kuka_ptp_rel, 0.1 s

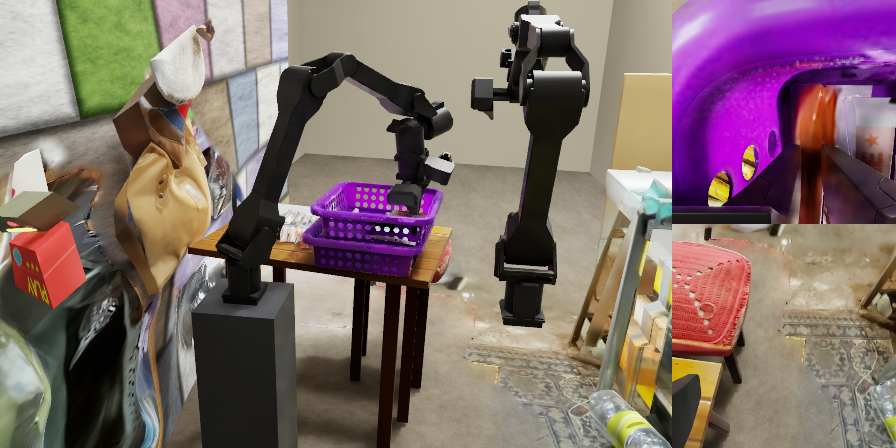R joints -1 71 73 -45 -1 -1, 353 -234 269, 74 0 -67, 0 -100 0, 86. L joints -40 116 91 -53 -2 61, 334 -42 65, 18 -10 -98, -96 19 -20, 8. Camera -917 -84 456, 93 16 -32, 17 -99 0

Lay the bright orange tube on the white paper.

L: PTP_REL {A1 -0.02, A2 0.06, A3 -0.26, A4 0.33, A5 0.00, A6 -0.02}
L: GRIP(9.5)
